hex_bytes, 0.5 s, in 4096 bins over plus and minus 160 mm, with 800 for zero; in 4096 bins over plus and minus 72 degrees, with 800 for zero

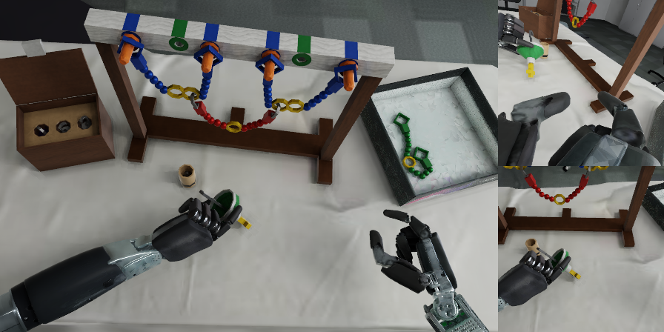R 261 610 170, -73 21 65, 60 -25 76, 32, tips 9 15 127, 9 77 144, -2 35 87, -18 32 83, -36 29 82. L -1 687 224, 67 20 71, 60 -71 -37, 68, tips -7 -7 124, -8 87 144, 4 33 85, 21 31 80, 37 31 78. Camera 757, 6 91 41, 100 -7 0

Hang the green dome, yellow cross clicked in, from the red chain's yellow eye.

7F67F78008008008009618008008008008008008008008008008008008008008008338708787A972BA72876800800800800800800800800800800800800800800800
